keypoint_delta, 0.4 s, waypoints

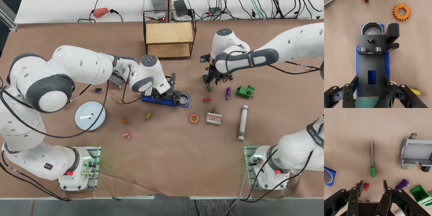R 291 987 497, 8 96 -26, 95 1 33, 50. L -20 994 440, 14 99 0, -17 2 -98, 64. Camera 1055, -2 94 33, 100 2 0

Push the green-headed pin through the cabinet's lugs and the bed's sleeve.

R494508500506501504497500502 L499506499508499539495502460
